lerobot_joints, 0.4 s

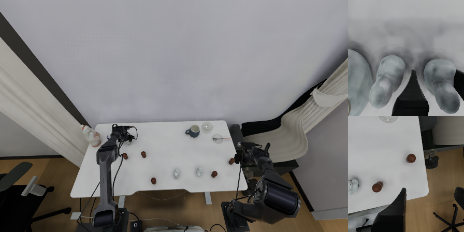R joints -28 83 -40 0 35 -17, 250 -430 232, 24 -14 -96, -17 -98 10, 80. L joints 9 158 -122 0 48 7, 535 364 24, 17 0 -99, 0 -100 0, 57. Camera -54 11 1057, 63 -3 -78, -5 -100 1
{"right_j1.pos": -28.2, "right_j2.pos": 83.2, "right_j3.pos": -40.2, "right_j4.pos": -0.2, "right_j5.pos": 34.7, "right_j6.pos": -17.2, "right_grip.pos": 80, "left_j1.pos": 8.7, "left_j2.pos": 158.1, "left_j3.pos": -122.0, "left_j4.pos": -0.5, "left_j5.pos": 47.8, "left_j6.pos": 7.4, "left_grip.pos": 57}

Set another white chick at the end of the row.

{"right_j1.pos": -28.2, "right_j2.pos": 83.2, "right_j3.pos": -40.2, "right_j4.pos": -0.2, "right_j5.pos": 34.7, "right_j6.pos": -17.2, "right_grip.pos": 80, "left_j1.pos": 8.7, "left_j2.pos": 148.2, "left_j3.pos": -115.8, "left_j4.pos": -0.5, "left_j5.pos": 51.2, "left_j6.pos": 7.7, "left_grip.pos": 57}
